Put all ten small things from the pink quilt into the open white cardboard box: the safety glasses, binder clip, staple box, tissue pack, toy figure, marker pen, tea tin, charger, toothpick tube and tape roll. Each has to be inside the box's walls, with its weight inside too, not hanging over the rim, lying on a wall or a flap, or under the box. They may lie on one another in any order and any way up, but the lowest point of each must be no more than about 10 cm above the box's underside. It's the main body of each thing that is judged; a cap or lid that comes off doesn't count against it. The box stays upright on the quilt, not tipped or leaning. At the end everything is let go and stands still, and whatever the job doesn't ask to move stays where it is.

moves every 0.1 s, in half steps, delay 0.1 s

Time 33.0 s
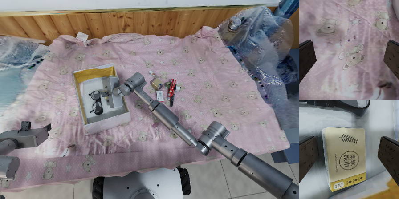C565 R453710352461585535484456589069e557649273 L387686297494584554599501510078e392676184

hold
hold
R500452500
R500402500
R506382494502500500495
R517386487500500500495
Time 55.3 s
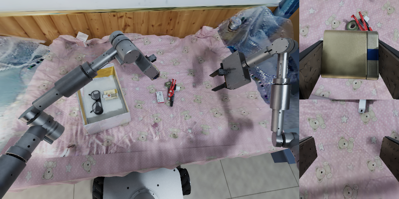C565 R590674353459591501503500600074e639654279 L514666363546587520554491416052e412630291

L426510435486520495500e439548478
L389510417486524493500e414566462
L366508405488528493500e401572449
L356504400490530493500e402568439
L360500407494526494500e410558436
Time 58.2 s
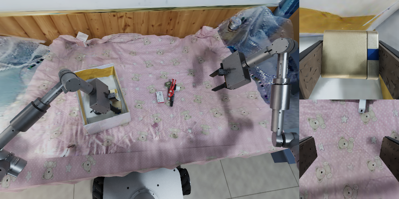C565 R590674353459591501503500600074e639654279 L469700329554584493520479404051e374655264

L500526498
L500526498
L498518500
L500512500
L500506500500500500515
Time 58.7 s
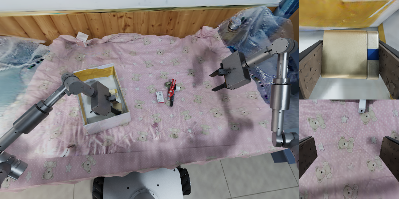C565 R590674353459591501503500600074e639654279 L469706329554584493520479404051e374656263

L500502500500500500515
L500500500500500500506
hold
hold
hold
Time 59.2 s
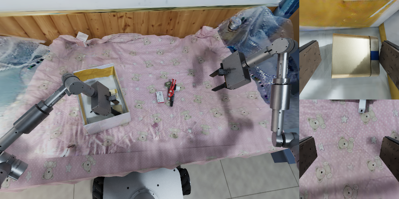C565 R590674353459591501503500600074e639654279 L469707329554584493520479404066e374656263

L500452500
L500402500
L498384502500500500495
L500386502502500500495
L520390495506516502495
L539394487510532507500
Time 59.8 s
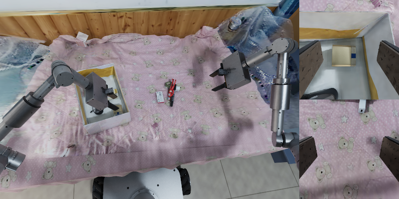C565 R590674353459591501503500600074e639654279 L469684328553584492519479404061e374650270

L559402480512536507500
L570410475512536507500
L543450483506520504500
L514484497
hold
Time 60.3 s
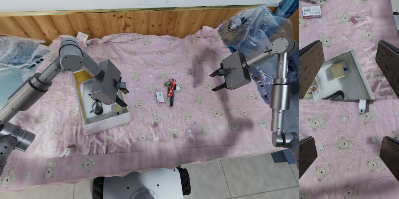C565 R590674353459591501503500600074e639654279 L482663323547587486494487401059e384638284

hold
hold
L506506496502504500500e504500500
L529522492504516502500e520498507
L555542482506530504500e543492515
L578560471510540507500e561490518
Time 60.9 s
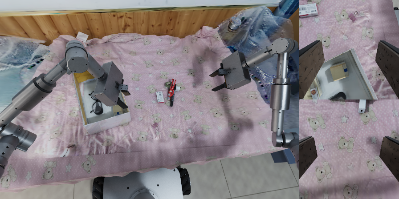C565 R590674353459591501503500600074e639654279 L485667322544588483487488402059e387638284

L590574466512550507500e577486521
L593584460513558509500e589482520
L589588460517560511500e595478516
L581588461519560511500e596476510
L566584466519558513500e592476506
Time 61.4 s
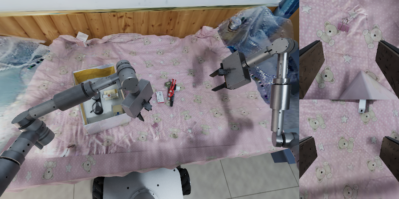C565 R590674353459591501503500600074e639654279 L507689313526594478441497419058e408634289

L552576475517554513500e584476500
L539560485515546511500e570480497
L527542492513534509500e552486495
L516524497508518505500e530490496
L508510499504506500500e510496499
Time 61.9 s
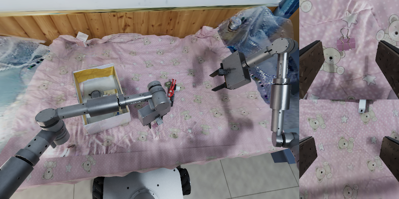C565 R590674353459591501503500600074e639654279 L519706308508598483413499451058e426629289

hold
hold
hold
hold
L502510500504494504500
L504520500508490507500
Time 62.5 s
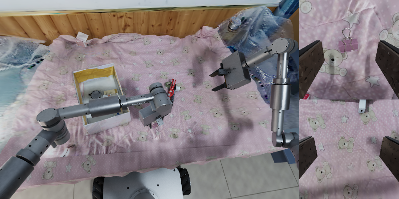C565 R590674353459591501503500600074e639654279 L519706308508599485413500450058e427628289

L504524500508490507500
L504526502510488505500
L504526500510488505500
L500526498508490507500
L500526498504496504500
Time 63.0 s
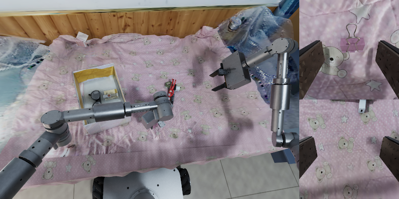C565 R590674353459591501503500600074e639654279 L520712309504600494419500441058e430630287

L500524500
L500518500500500500495
L500512500500498500495
L500510498500500500492
L500510500500500500492
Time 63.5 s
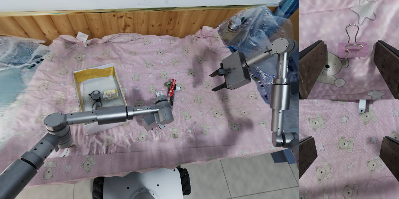C565 R590674353459591501503500600074e639654279 L520717309503600495420500440051e431631286

L500506500500500500492
L500502500500500500492
L500500500500500500492
L500500500500500500492
L500500500500500500492
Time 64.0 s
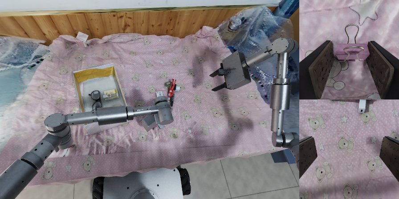C565 R590674353459591501503500600074e639654279 L520718309503600495420499440034e431632286

L500500500500500500492
L500500500500500500492
L500500500500500500495
L500500500500500500495
L502452500500500500506
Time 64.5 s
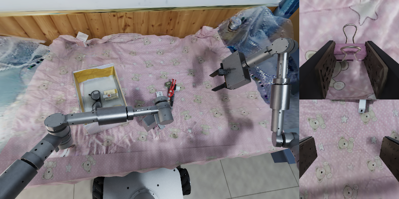C565 R590674353459591501503500600074e639654279 L520718309503600495420499440030e431631286

L500404500
L485386517508516503500
L466392528512530505500
L451402541514532507500
L441410548516532507500
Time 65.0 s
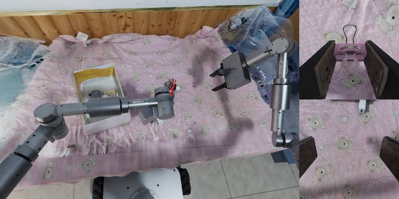C565 R590674353459591501503500600074e639654279 L515695312500600501412500452030e426622292

L437414550512524505500
L437416548508516503500
L437416548504508502500
L437416548
L464450530
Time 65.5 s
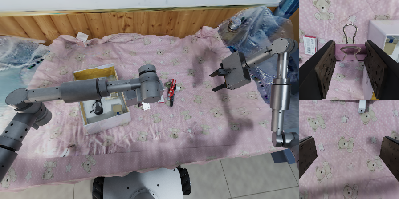C565 R590674353459591501503500600074e639654279 L498673325497600508405500468030e415611297

L491486507
hold
hold
hold
L485506517e486504499
L444520560498500498500e456510499
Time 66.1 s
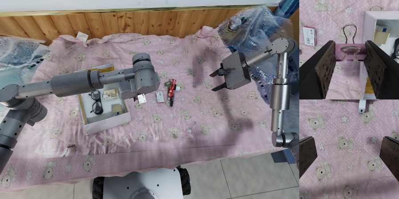C565 R590674353459591501503500600074e639654279 L495668328497600509405500468030e410608298

L389538605e422518497
L341552630e398522489
L321556625e397520483
L331548599e409516482
L384532559500496502500e441510486
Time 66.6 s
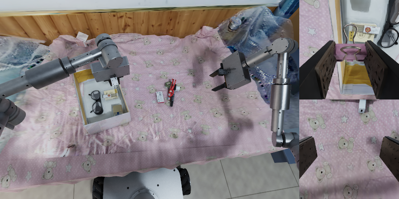C565 R590674353459591501503500600074e639654279 L462679355498600507405500469030e392611296

L453514521e476504494
L492504503
hold
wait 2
L481546519e496516496
L434632554e497544486
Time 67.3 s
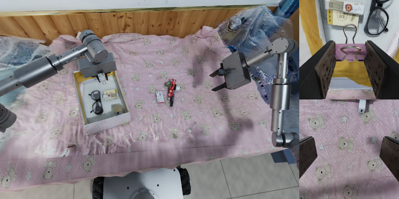C565 R590674353459591501503500600074e639654279 L451683361498600508405500467030e385614294

L412654556e495550484
L448582523e497526490
L486518503
hold
hold
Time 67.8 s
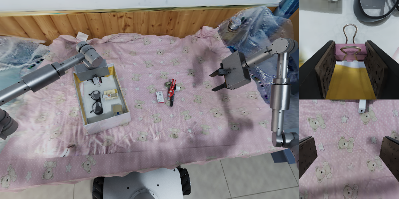C565 R590674353459591501503500600074e639654279 L438705369496600507405499467030e385620292

hold
L500510500
L500518500
L500522500
L500522500
L500524498
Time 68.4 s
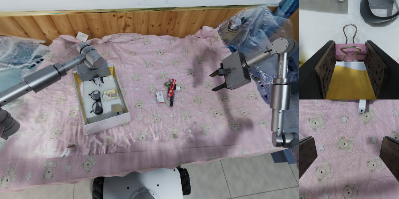C565 R590674353459591501503500600074e639654279 L439707369497600508406500467030e386621292

L500524498
L500522500
L500522500
L500518500
L498512500
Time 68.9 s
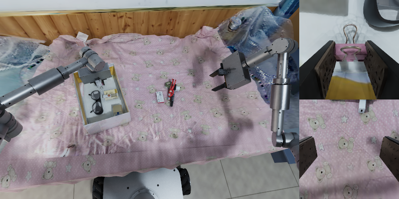C565 R590674353459591501503500600074e639654279 L440713369498600508406500467030e387623291

L500506500500500500517
L500502500500500500517
L500500500502500500506
hold
hold
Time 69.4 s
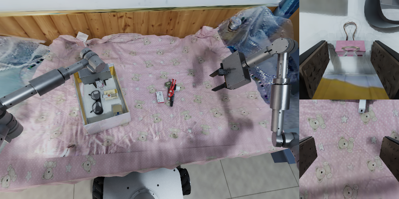C565 R590674353459591501503500600074e639654279 L440714369498600508405500467047e387624291

hold
L498452500
L498402500
L498384504500500500528
L500384504500500500528
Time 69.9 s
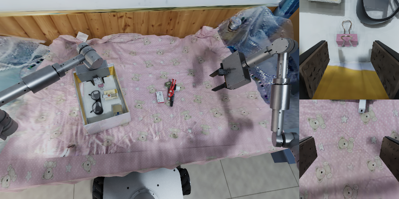C565 R590674353459591501503500600074e639654279 L439703368497600508405500467055e384619292

L485390491500500500510
L465394480
L446404470
L436414464
L459452479
